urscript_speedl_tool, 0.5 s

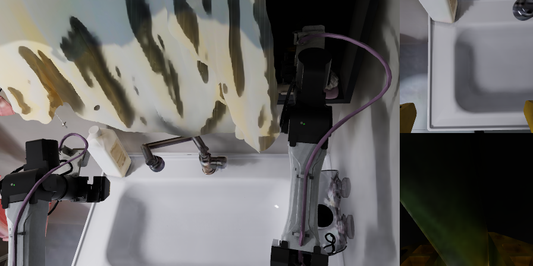R 152 532 617, 12 10 99, 99 -1 -12, 29. L -421 741 425, 4 89 45, 100 0 -9, 94. Camera 1035, -13 79 61, 99 16 0

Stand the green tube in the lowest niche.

speedl(in_tool([-0.003, 0.000, 0.000, 0.00, 0.01, 0.00]), a=5) # right
rq_move(123) # right
speedl(in_tool([0.000, 0.000, 0.000, 0.00, 0.00, 0.00]), a=5) # left
rq_move(0) # left
